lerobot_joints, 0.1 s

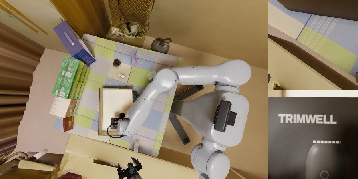R joints -12 -105 -7 -55 150 29 -65, 433 220 153, 22 14 -96, 27 -96 -8, 77. L joints 156 -25 -149 -114 -12 25 -55, 328 429 212, 46 -14 -88, -79 -52 -33, 83. Camera 384 30 1134, 2 -6 -100, -96 -28 0
{"right_j1.pos": -12.3, "right_j2.pos": -104.9, "right_j3.pos": -6.8, "right_j4.pos": -55.0, "right_j5.pos": 149.7, "right_j6.pos": 28.8, "right_j7.pos": -65.1, "right_grip.pos": 93, "left_j1.pos": 155.8, "left_j2.pos": -24.7, "left_j3.pos": -149.4, "left_j4.pos": -114.3, "left_j5.pos": -12.0, "left_j6.pos": 24.7, "left_j7.pos": -55.0, "left_grip.pos": 100}

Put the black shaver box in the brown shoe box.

{"right_j1.pos": -18.1, "right_j2.pos": -108.8, "right_j3.pos": -11.1, "right_j4.pos": -46.8, "right_j5.pos": 144.8, "right_j6.pos": 28.9, "right_j7.pos": -58.0, "right_grip.pos": 45, "left_j1.pos": 155.5, "left_j2.pos": -24.8, "left_j3.pos": -149.2, "left_j4.pos": -114.3, "left_j5.pos": -11.8, "left_j6.pos": 24.8, "left_j7.pos": -55.1, "left_grip.pos": 100}
